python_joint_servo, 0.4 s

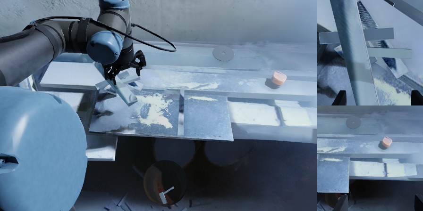R joints -73 -55 -111 -78 82 16, 379 -360 421, 47 -1 -88, -1 -100 1, 88. L joints -92 -110 -97 -65 92 -31, 584 153 127, 0 3 -100, 48 -87 -3, 88. Camera 73 -2 762, 53 4 -85, 5 -100 -2
right.servo_j([-1.271, -0.964, -1.935, -1.367, 1.436, 0.274])
right.gripper.move(0.088)
left.servo_j([-1.614, -1.915, -1.689, -1.136, 1.605, -0.548])
left.gripper.move(0.088)

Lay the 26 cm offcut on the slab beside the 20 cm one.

left.servo_j([-1.486, -1.953, -1.626, -1.181, 1.558, -0.626])
